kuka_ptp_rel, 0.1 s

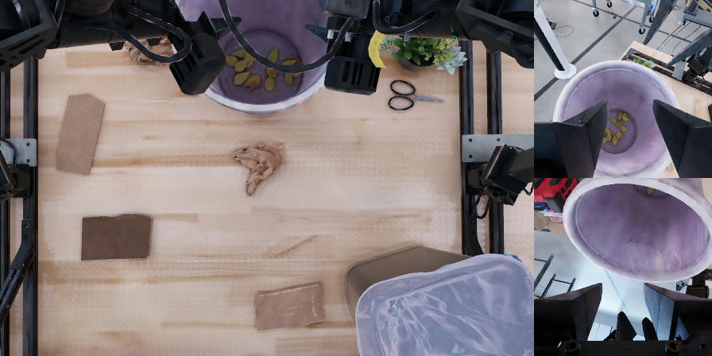R joints -28 100 126 -74 0 -24, 195 -90 369, 31 60 -74, -95 15 -28, 44. L joints 24 104 125 -60 0 -7, 192 22 377, 31 -72 -62, -88 -47 10, 44. Camera -12 -25 856, 2 -1 -100, -1 -100 1

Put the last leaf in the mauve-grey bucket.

R: PTP_REL {A1 0.75, A2 -2.82, A3 -1.35, A4 -0.19, A5 -0.28, A6 1.63}
R: GRIP(79.8)
L: PTP_REL {A1 -0.70, A2 -2.40, A3 -0.71, A4 -1.03, A5 0.05, A6 0.87}
L: GRIP(79.8)
